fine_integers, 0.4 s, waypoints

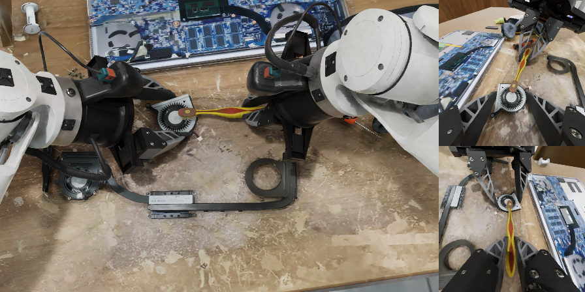R 471 -86 22, 28 49 -83, 96 -20 20, 12. L 488 15 10, 13 -75 -65, -98 -17 0, 53. Camera 106 19 790, 39 -7 -92, -17 -99 0
47091,-8614,2222,-21384,-18475,-8184,1213,48766,1502,962,18757,-15733,8661,5266

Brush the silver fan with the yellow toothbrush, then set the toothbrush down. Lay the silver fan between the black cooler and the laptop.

47056,-5899,2206,-21541,-18520,-8062,0,48765,1504,962,18758,-15734,8661,3650
